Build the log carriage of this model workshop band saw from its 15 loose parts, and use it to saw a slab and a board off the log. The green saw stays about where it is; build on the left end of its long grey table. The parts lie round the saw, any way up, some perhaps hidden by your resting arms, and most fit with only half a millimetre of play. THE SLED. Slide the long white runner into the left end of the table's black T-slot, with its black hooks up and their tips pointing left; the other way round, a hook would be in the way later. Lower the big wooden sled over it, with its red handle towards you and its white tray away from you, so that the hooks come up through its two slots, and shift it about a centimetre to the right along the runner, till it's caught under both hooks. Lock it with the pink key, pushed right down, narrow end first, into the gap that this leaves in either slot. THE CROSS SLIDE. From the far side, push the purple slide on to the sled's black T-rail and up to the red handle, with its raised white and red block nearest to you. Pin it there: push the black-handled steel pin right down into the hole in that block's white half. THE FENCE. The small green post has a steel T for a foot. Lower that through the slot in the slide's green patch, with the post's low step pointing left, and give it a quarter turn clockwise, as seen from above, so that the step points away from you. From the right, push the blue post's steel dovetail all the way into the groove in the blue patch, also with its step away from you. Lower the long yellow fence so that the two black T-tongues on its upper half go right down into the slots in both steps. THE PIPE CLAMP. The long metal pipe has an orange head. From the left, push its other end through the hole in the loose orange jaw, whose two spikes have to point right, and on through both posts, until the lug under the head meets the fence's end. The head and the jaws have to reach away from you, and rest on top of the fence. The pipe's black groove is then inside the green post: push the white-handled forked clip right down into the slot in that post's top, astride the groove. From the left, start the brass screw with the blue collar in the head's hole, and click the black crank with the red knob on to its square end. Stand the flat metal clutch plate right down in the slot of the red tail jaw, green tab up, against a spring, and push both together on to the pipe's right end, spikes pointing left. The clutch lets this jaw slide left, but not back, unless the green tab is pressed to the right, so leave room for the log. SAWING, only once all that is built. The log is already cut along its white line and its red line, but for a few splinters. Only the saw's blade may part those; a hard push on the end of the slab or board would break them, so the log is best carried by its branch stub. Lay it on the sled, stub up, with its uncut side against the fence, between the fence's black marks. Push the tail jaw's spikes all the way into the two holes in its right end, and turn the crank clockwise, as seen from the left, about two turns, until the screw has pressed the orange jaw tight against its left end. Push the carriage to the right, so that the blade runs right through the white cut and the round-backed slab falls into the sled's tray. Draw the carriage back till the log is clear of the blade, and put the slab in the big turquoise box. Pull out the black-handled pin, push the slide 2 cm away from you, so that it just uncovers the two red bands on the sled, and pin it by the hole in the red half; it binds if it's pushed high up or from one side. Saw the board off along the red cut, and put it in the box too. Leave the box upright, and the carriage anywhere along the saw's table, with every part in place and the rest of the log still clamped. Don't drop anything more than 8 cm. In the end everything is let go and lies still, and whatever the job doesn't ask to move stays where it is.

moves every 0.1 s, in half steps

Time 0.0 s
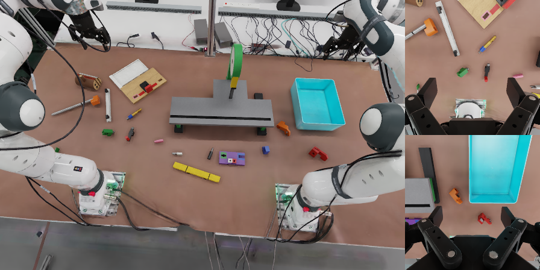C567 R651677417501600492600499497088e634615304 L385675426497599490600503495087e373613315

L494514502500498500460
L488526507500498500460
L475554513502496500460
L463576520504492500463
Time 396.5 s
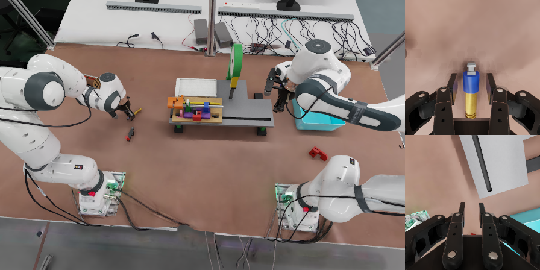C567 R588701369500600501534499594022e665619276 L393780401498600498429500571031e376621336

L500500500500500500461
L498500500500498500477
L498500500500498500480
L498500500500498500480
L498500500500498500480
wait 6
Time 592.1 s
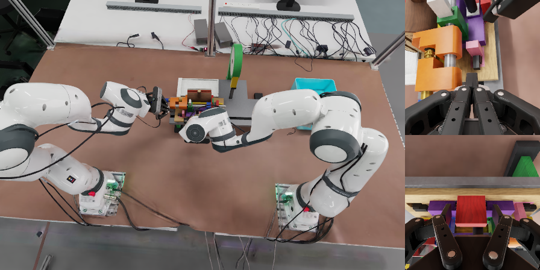C567 R499741378501579562400500502064e595626310 L464734385563575517495526403001e378611300

L504500502
L502498504
L502498506
L502498510
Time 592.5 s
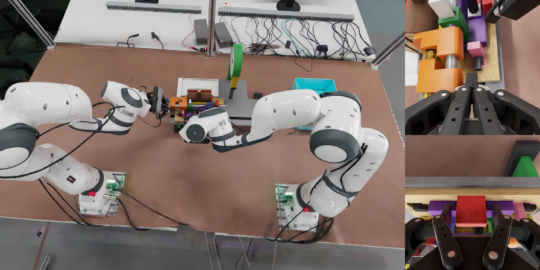C567 R499741378501579562400500502064e595626310 L465734385563575517495526403001e378611300

L501500512
L501500514
L499500516
L497500520
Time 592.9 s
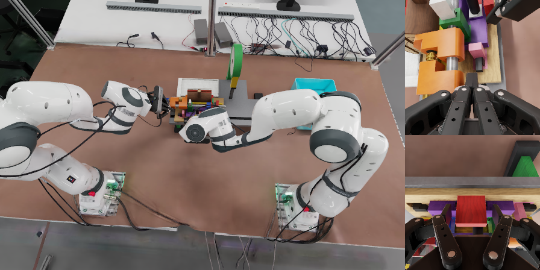C567 R499741378501579562400500502064e595626310 L465734386564575517496526403001e379611301

L497500518
L495498516
L495498514
L495498514
L495496514
L495496514
L495496514
L495496514
L495496514
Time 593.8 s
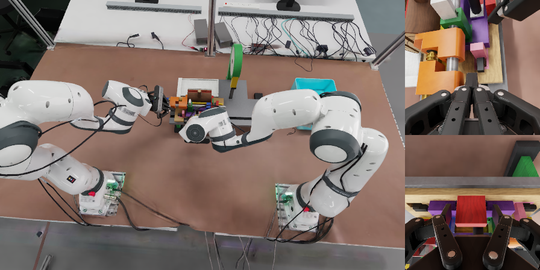C567 R499741378501579562400500502064e595626310 L466734387563575517496526403001e379611302

L495498512
L495498510
L496498508
L496498506
L496498506
L496498506
L496498506
L496498506
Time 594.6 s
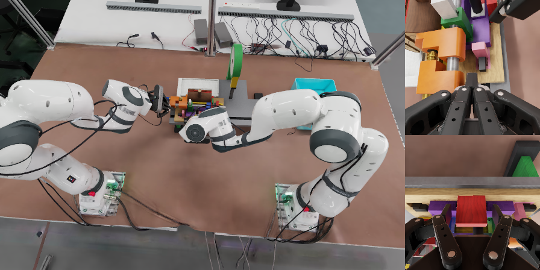C567 R499741378501579562400500502064e595626310 L465734387563576517495526404001e379612302

L496498506
L496498506
L496498506
L496498506
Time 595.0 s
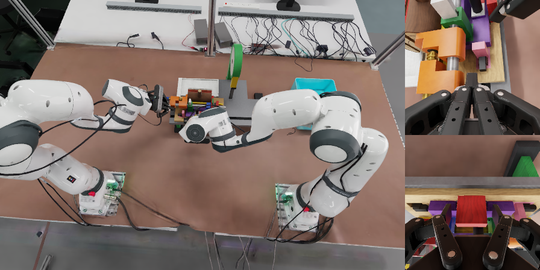C567 R499741378501579562400500502064e595626310 L465734387563576517494526404000e379612302

L496498506
L496498504
L496498506
L496498504
L496498506
L496498504
L498498500
L498500496
L500500492
L499500488500500500500
L491492486
L485482483
L477474481
L469466480
L463456478
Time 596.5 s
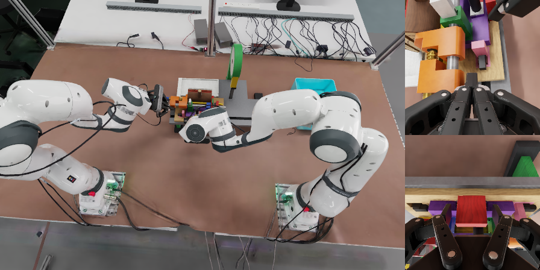C567 R499741378501579562400500502064e595626310 L464734388562577516493526404000e379611301

L459450474
L465454474
L475462471
L486476465
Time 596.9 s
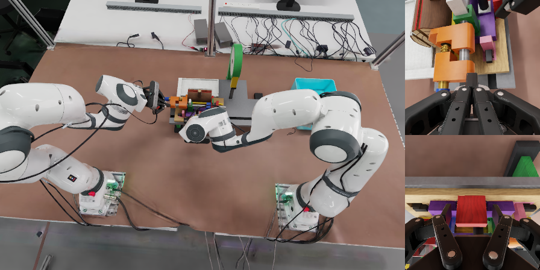C567 R499741378501579562400500502064e595626310 L461729390562576519495529404000e376611297

L492488456
L494496452494502496500
L494496452494502496500
L496494454494502496500
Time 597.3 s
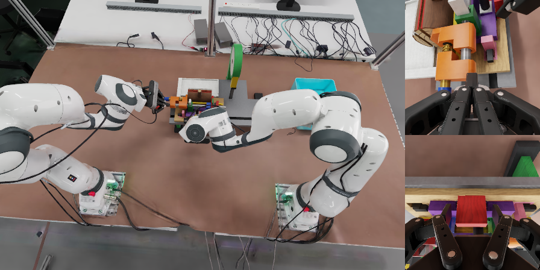C567 R499741378501579562400500502064e595626310 L460728390562576520495529404000e375611296

L496494454494502496500
L496494454494502496500
L496494454494502496500
L496494454494502496500
L496492460
L497488470
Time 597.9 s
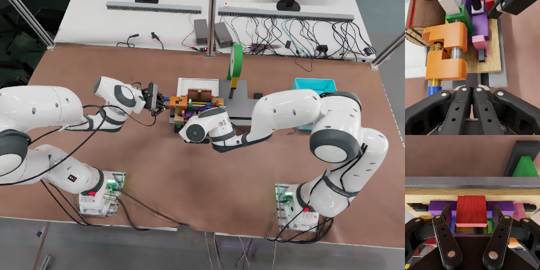C567 R499741378501579562400500502064e595626310 L459729386563576517495526404000e374611294

L501486482
L503488490
L504490494
L506492496
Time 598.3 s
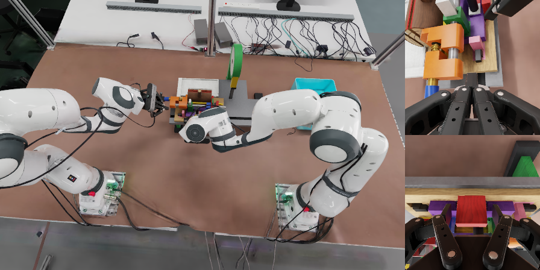C567 R499741378501579562400500502064e595626310 L459728385563576517495526404000e373611292

L506494496
L506494496
L506494496
L506494496
L506494496
L504494498
L502494500
L500494502
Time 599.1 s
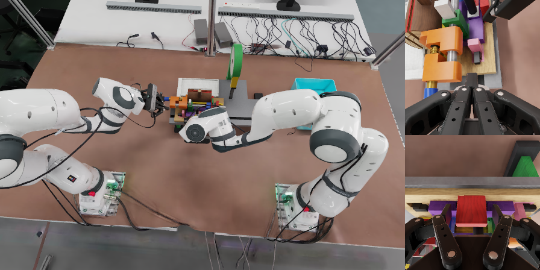C567 R499741378501579562400500502064e595626310 L460728384563576517494526404000e373611292

L498496502
hold
hold
hold
L490490499
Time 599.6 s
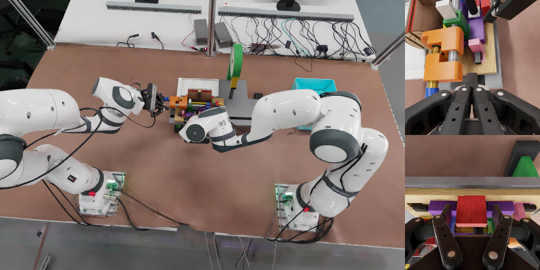C567 R499741378501579562400500502064e595626310 L460728384563576517495526404000e372611292

L484480495
L480474499496496500500
L478468501492490498500
L481468513482480497500
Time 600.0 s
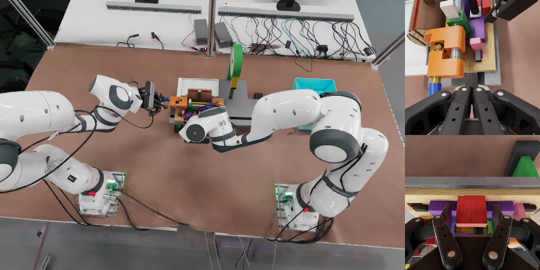C567 R499741378501579562400500502064e595626310 L458724384562576516497523403000e370611289

L483472525474470497500
L488474543464460496500
L493476556458450496500
L504474572452444494500
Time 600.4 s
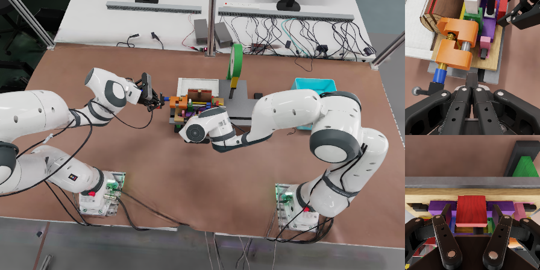C567 R499741378501579562400500502064e595626310 L454720388560579515519505402000e370611287

L512476581450438495500
L520484587448436497500
L527496591446436497500
L531504595444434497500
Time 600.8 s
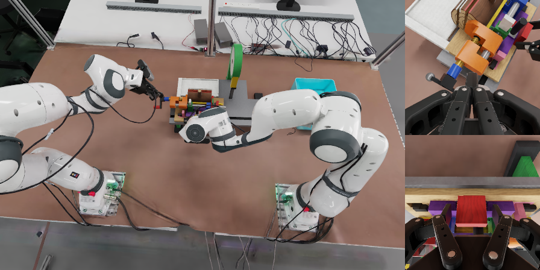C567 R499741378501579562400500502064e595626310 L454715396556581515550480416000e372611289

L533508598444434497500
L533510602446434497500
L535508602446432497500
L537508602448432497500
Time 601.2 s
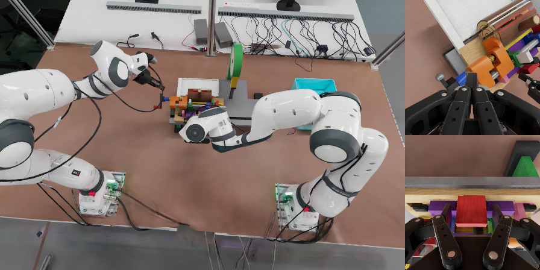C567 R499741378501579562400500502064e595626310 L455713406552585512576461448000e376611298

L537508602448432497500
L539510600450432497500
L539512602450430497500
L539516602452430496500
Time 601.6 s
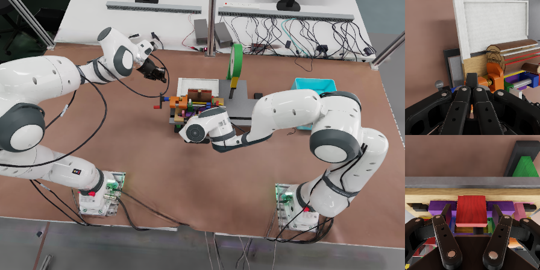C567 R499741378501579562400500502064e595626310 L457712417547588510588454490000e379612309

L539518602452430496500
L537524602454430498500
L535530602454428498500
L533540598456430498500
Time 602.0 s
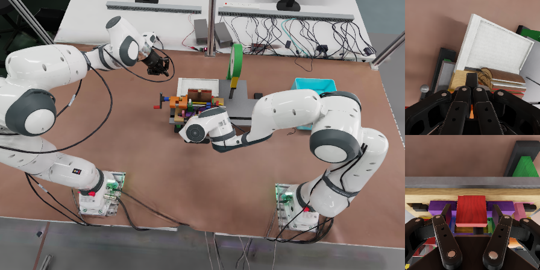C567 R499741378501579562400500502064e595626310 L459713427542590508584458535000e382615320

L535548592458432498500
L534562576460434500500
L533574562462436500500
L530584545462434500500
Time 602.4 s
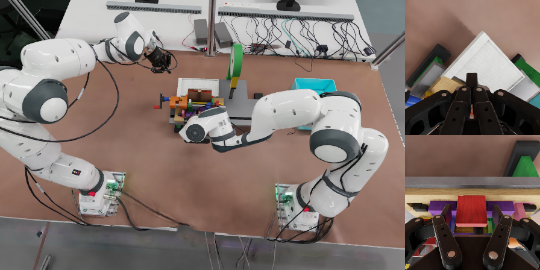C567 R499741378501579562400500502064e595626310 L461718435539592506565469570000e385619329

L526590533462430502500
L521592525462428504500
L519590521464428504500
L519584519468434504500
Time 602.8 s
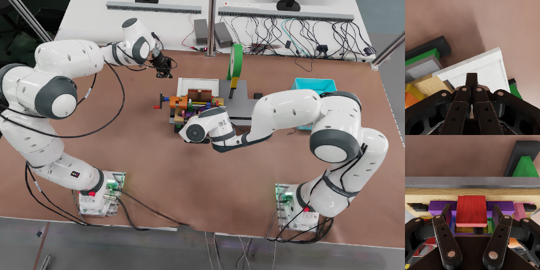C567 R499741378501579562400500502064e595626310 L461728434534594502533486593000e388622334

L519578517472440505500
L517568519480452503500
L519558519484462503500
L517562515490474500500
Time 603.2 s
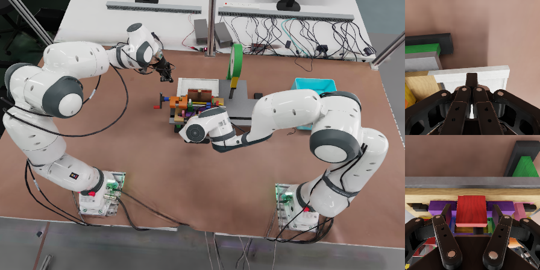C567 R499741378501579562400500502064e595626310 L462735433531595500509497600000e390624336

L517566511494484500500
L516574505496492498500
L514578499
L514572497
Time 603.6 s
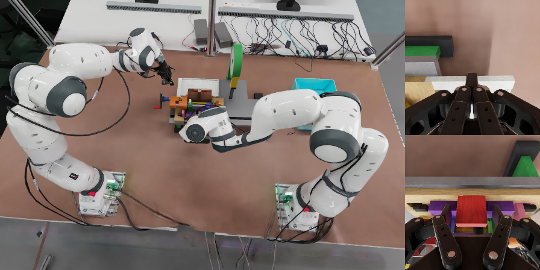C567 R499741378501579562400500502064e595626310 L462741432530595500504499600000e392625338

L514562499
L516546503
L516536507
L518530509
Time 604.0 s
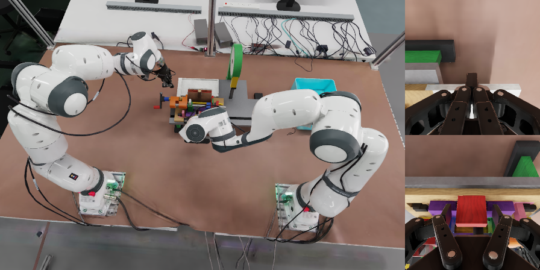C567 R499741378501579562400500502064e595626310 L461744431529596500504499600000e392626338

L518528509
L518528509
L518528509
L518528509
L518528509
L516528509
L512522509
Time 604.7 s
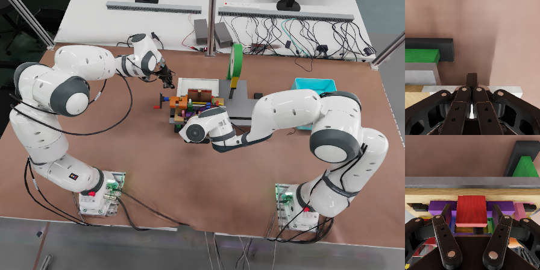C567 R499741378501579562400500502064e595626310 L462747431531595500502500600000e393627339

L510512509
L508502510
L508496510
L508496508
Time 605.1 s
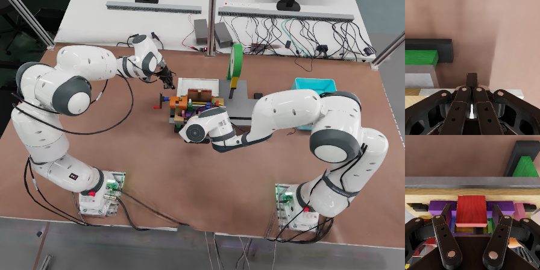C567 R499741378501579562400500502064e595626310 L463748432531595500502500600000e394627340

L506498506
L506500506
L504500504
L504500502
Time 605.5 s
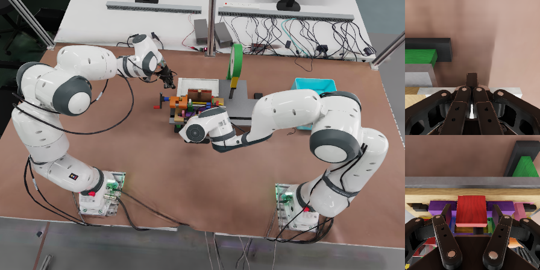C567 R499741378501579562400500502064e595626310 L463747432532595500503499600000e394628340

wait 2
L506500502
L510500501
R506500500 L514502499
R510500500 L516502499
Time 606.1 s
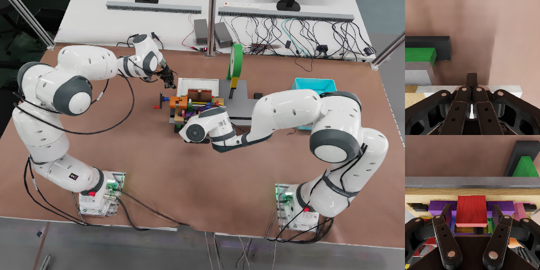C567 R499741378501579562400500502064e595626310 L465747432532595500504499600000e394628341

R514500499 L516502499
R518500497 L516502499
R522500497 L512502499
R526500495 L508500500
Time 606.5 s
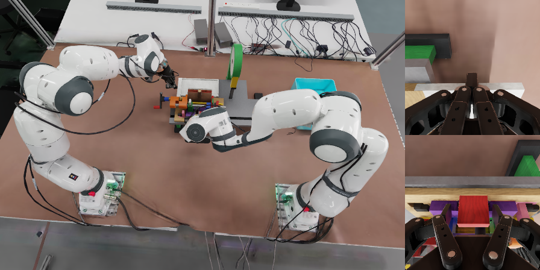C567 R500741379502579562400500503064e595626310 L466748432532595500504499600000e395628341

R528498495 L510500500
R528496495 L514500499
R528494493 L520500499
R528494493 L524500499
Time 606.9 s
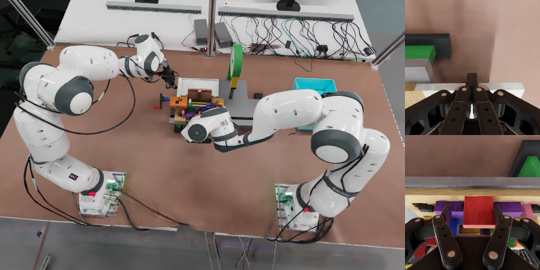C567 R502741379502579562400500503064e596626310 L466748432532595500504499600000e395628341

R530496495 L530500499
R536496494 L536500498
R542496496 L540500498
R546496496 L546500498
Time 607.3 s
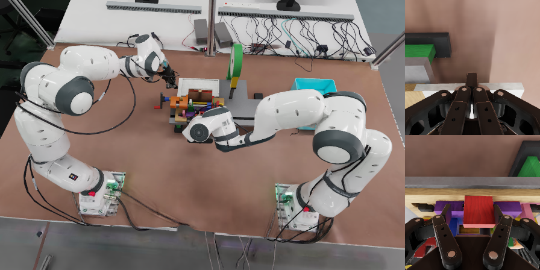C567 R503741378501579561400500502064e597625309 L467748432532595500505499600000e395629341

R550498496 L550500498
R552498495 L552500497
R554500495 L552500497
R554500495 L554498495
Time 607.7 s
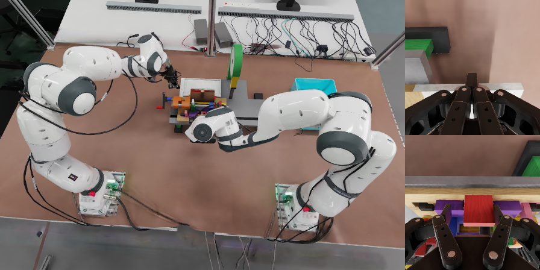C567 R506741378501579561400500502064e599623308 L470748433533595500505499600000e396630342

R556502495 L556498495
R558502497 L556498495
R558502497 L558500495
R558502497 L558500495
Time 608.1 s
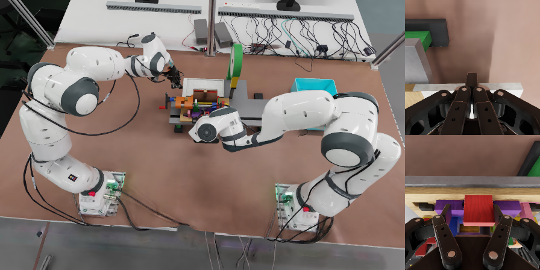C567 R510741378501579561400500502064e601622306 L474748433533594500505499600000e398631342

R558502497 L558500495
R558502497 L558500495
R558502497 L558498495
R560502497 L558498495
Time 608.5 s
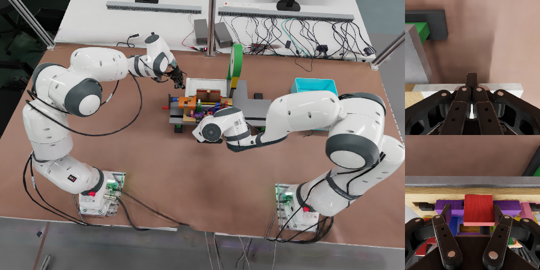C567 R514740378501579561400500502064e603620305 L478748432533594499505499600001e400632343

R560502497 L558498495
R560502497 L558498495
R558502497 L558498495
R558502497 L558498495
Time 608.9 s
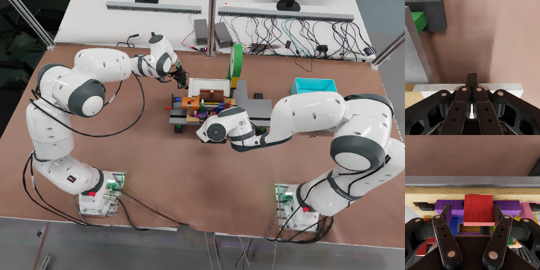C567 R519740378501579561400500502064e606619303 L483748432533594499505499600000e402634344

R558502497 L556498495
R558502497 L556498495
R558502497 L556496495
R558502497 L558496495
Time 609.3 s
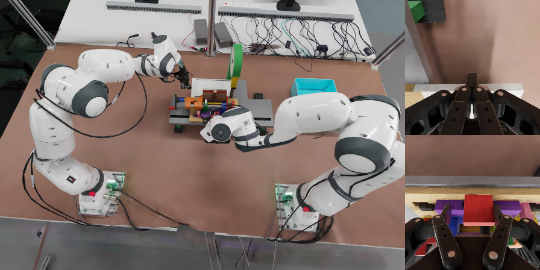C567 R523741378501579561400500502064e608618301 L487748432533594499505499600000e404635344

R558502497 L558498495
R558502497 L558498495
R558502497 L556498495
R558502495 L556496497
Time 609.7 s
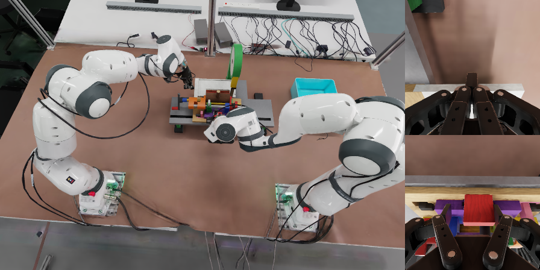C567 R527741378501579561400500502064e610617299 L491748432533594499505499600001e406637345

R558502495 L558496497
R558502495 L558496497
R558500495 L556496497
R558500495 L556496497
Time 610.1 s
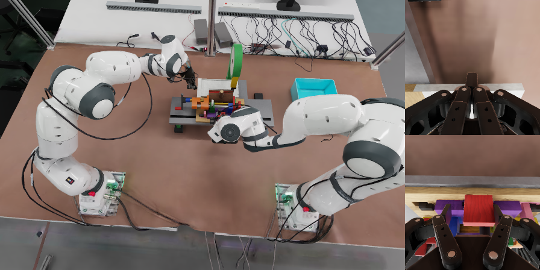C567 R532741378501579561400500502064e612616297 L496748432533594499505500600001e408639345

R558500495 L556498497
R558500495 L556496497
R558502495 L558498497
R560502495 L560498497
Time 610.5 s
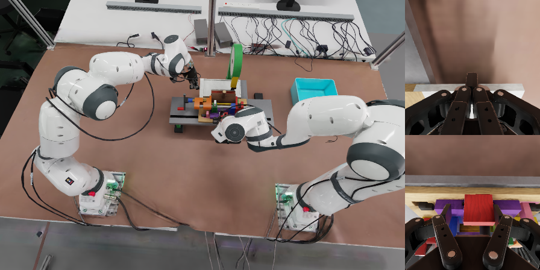C567 R535740378500579561400500501064e614615296 L499748431532595498505500600001e410640346

R564502497 L564496497
R566502497 L566496497
R568502497 L568496497
R568502497 L568496497
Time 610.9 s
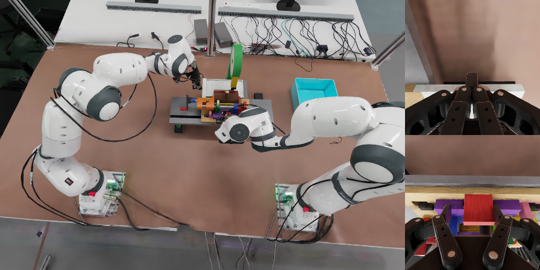C567 R539740378500579561400500501064e616614294 L503748431532595498505500600001e412642346

R568502497 L566496497
R566502495 L564494497
R562504493 L562494497
R560504493 L558494497
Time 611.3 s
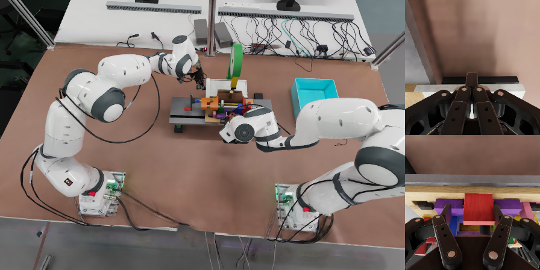C567 R544740378501579561400500501064e618613292 L508748431532595498505500600001e414645347

R558502493 L558496499
R558502493 L556496499
R558502493 L558494499
R558502491 L558494499502494502500
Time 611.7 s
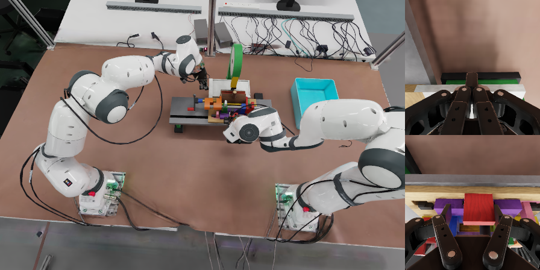C567 R548740378501579561400500502064e620613290 L513748431532595498505500600001e416648347

R558502491 L558494499502494502500
R558502491 L556494499502496502500
R558502491 L558496499
R556502491 L556496499
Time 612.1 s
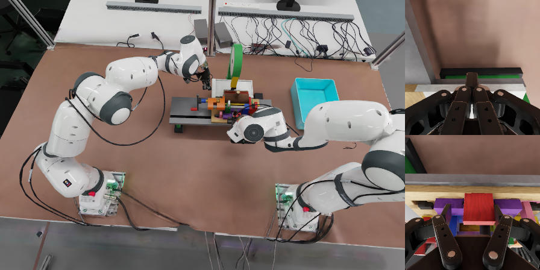C567 R553740378501579561400500501064e621612288 L517748431532595498506501600001e418650347

R550502490 L548496500502494502500
R546502490 L546496500504494502500
R548502492 L548496500504494500500
R550502492 L550496501504494500500
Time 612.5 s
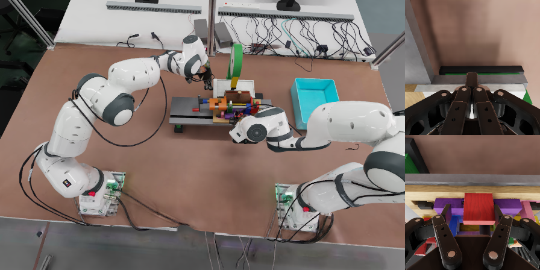C567 R555740378500579561400500501064e623612287 L519748431531595498505501600001e420652347

R554502491 L554496499
R556502491 L556496499
R550502492 L550494500
R544502490 L544494500
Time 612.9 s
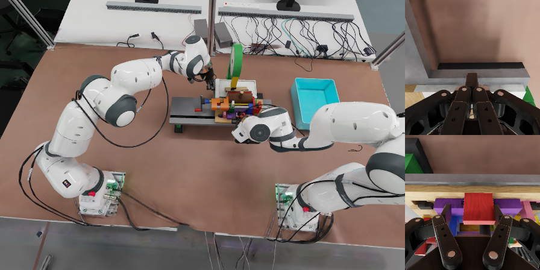C567 R558740378500579561400499501064e624612286 L522748431531595498505500600001e421654348

R538502490 L536494500
R500500500500500500500 L500500500500500500500
hold
hold
